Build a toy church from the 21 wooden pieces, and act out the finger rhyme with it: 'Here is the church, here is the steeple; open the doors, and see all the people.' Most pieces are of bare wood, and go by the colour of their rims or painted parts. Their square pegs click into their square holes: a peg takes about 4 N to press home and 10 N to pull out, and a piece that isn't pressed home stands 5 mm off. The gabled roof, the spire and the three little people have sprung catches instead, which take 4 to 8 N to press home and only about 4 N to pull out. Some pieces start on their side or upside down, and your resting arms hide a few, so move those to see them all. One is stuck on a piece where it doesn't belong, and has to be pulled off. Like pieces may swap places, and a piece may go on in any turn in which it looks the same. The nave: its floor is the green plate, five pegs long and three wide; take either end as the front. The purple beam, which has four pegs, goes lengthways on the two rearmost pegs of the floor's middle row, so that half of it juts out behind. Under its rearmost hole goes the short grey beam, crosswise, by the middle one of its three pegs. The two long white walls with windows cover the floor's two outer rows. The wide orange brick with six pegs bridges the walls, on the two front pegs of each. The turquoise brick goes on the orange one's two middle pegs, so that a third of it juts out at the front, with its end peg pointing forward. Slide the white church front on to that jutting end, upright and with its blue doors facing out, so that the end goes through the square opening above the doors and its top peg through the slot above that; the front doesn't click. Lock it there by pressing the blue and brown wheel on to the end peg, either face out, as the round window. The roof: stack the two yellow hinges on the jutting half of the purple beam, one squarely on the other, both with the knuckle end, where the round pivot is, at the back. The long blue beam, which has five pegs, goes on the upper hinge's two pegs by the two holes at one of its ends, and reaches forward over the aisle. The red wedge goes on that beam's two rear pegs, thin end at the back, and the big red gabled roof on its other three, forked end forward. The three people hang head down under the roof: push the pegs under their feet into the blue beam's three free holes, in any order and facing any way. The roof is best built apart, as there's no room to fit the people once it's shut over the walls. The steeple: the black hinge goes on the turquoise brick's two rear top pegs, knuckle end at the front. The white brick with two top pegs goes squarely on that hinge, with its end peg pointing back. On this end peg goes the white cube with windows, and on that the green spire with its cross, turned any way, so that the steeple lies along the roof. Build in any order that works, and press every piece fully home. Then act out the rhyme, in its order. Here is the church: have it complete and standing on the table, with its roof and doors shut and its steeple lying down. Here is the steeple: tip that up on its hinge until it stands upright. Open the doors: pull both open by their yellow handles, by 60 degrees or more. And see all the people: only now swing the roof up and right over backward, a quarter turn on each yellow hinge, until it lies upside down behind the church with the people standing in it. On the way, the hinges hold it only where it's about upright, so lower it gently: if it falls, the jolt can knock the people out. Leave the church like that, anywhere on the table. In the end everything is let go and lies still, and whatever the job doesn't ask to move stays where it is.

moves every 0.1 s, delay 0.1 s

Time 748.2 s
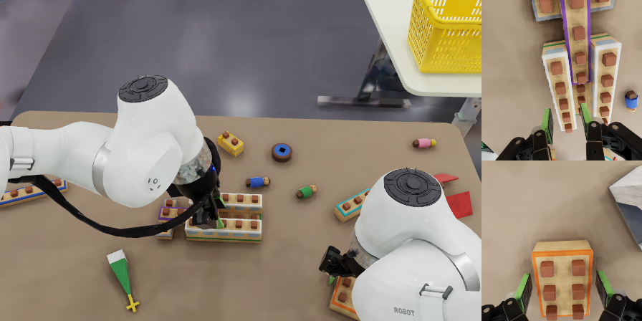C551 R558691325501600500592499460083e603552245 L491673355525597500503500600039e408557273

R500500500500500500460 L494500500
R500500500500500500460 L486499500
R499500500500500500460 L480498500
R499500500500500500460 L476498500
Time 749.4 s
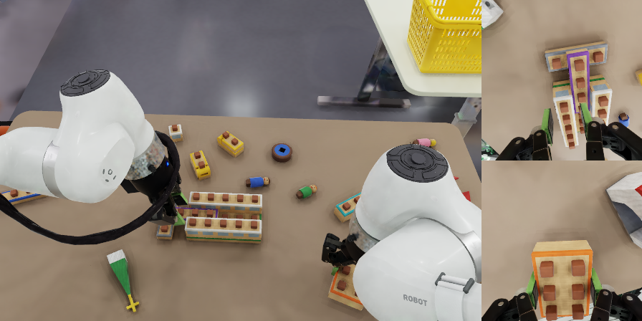C551 R556680327500600500592500461064e607553239 L472672356525597500503500600039e402554265

R481469513500496500490 L488499500
R480469513499496499490 L488499500
R481474514500496499490 L491499499
R482479513500497499490 L493499500
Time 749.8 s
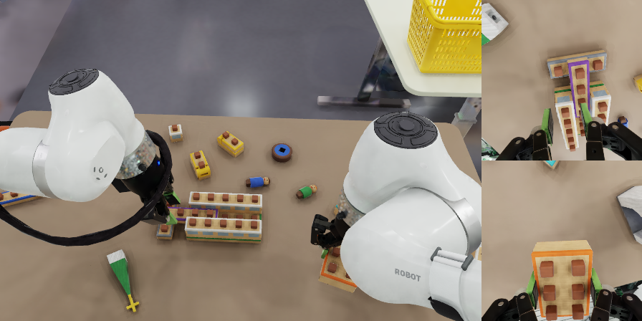C551 R550670331500600500594500466064e607552239 L468672356525597500503500600039e401554263

R479484515499496500490 L491499500
R477489516499495500490 L490499500
R474496519500495500490 L491499500
R474499518500496499490 L493499500
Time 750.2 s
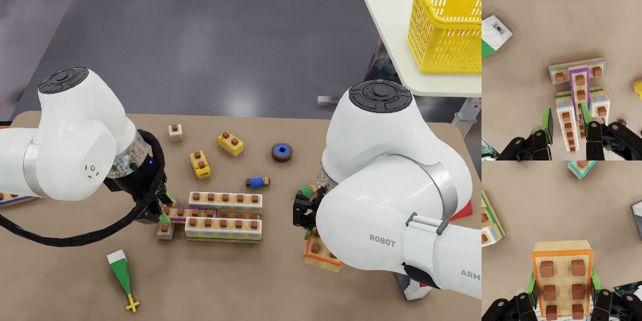C551 R540663338500600500596500473064e602552245 L464671357525597500503500600039e400554262

R475500517500496500490 L495500499
R475500518500495500490 L496500499
R475500518500495500490 L498500500
R475500518499495499490 L499499500
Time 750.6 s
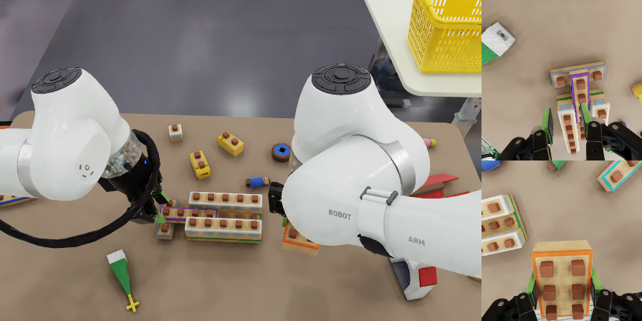C551 R531663346500600500598500479064e595552254 L462671356526597500503500600039e400554261

R475500517499495499490 L498500500
R475500518500495500490 L498500500
R475502517500496500490 L498500500
R476504517500496500490
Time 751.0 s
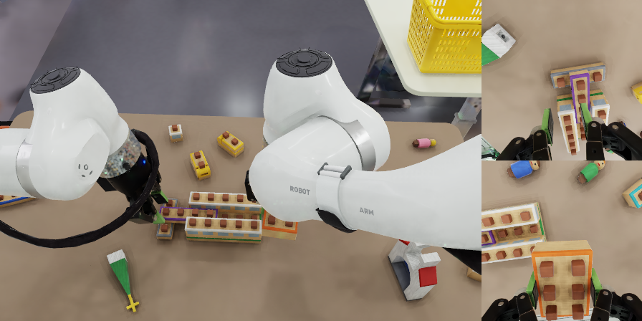C551 R521663353501600500599500486064e588554262 L462671357526597500503500600039e400553261

R475506517500495500490
R476506517500495500490 L499500500
R485503510
R488505509499498500490
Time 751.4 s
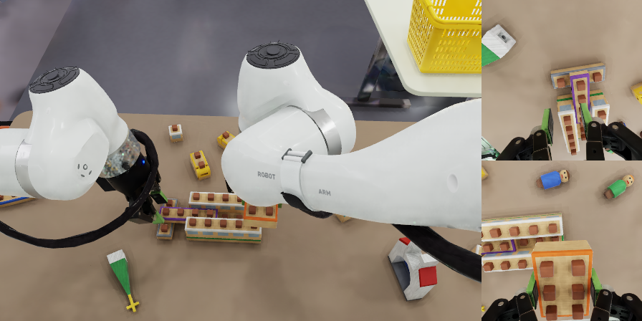C551 R512665359501600500600500493064e581557269 L461671357526597500503500600039e400553261

R489506508
R486508509500498500490
R490510506
R495508503
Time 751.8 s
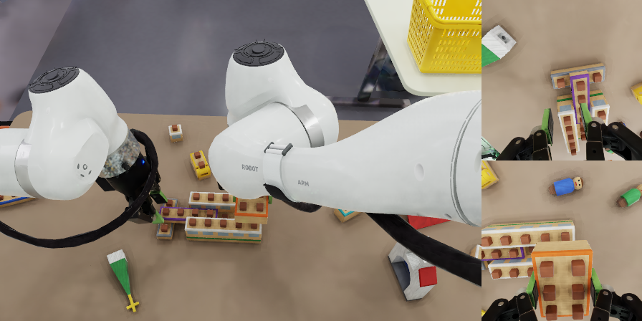C551 R508668362500600500600500495064e577559273 L461671357526597500503500600039e400553261

R498508503
R497508503500499500490
R497507503
R498506502
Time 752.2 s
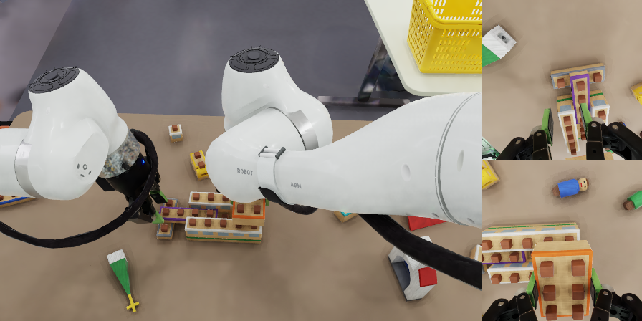C551 R507671363501600500600499496064e576560275 L461671357526597500503500600039e400553261

R499507502
R499506501
R499504501
hold
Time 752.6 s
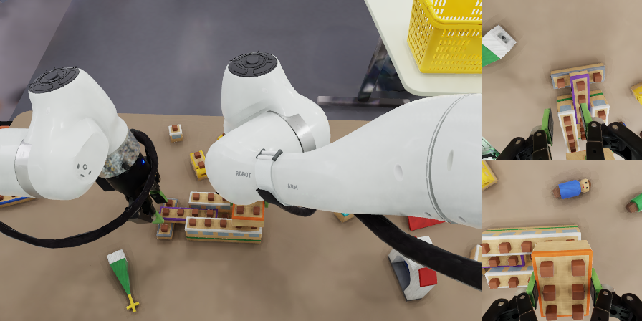C551 R507673363501600500600499496064e575561276 L461671357526597500503500600039e400553261

hold
hold
hold
hold
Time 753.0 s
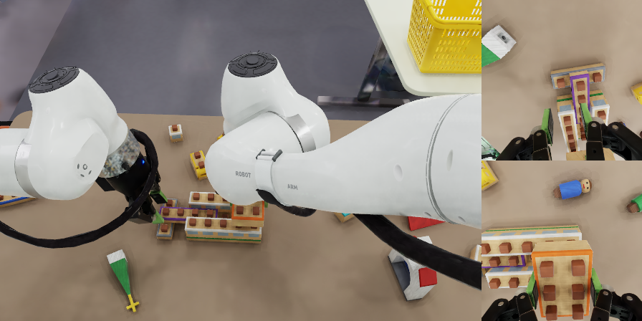C551 R506673363500600500600500496064e575561276 L461671357526597500503500600039e400553261

R498502500
R497503500
R498506500
R499507501
R500506501
R500504500
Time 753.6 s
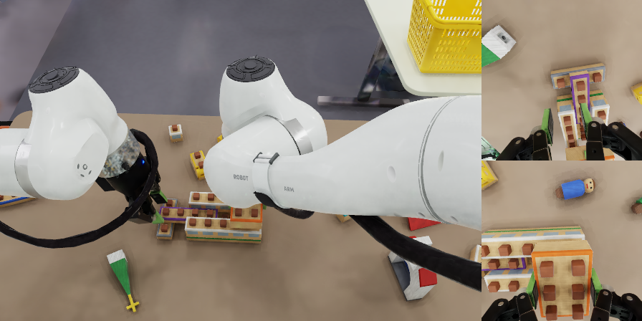C551 R506675363500600500600500496064e574562277 L461671357526597500503500600039e400553261

R500503500
R500504500
R500506500
R500504500
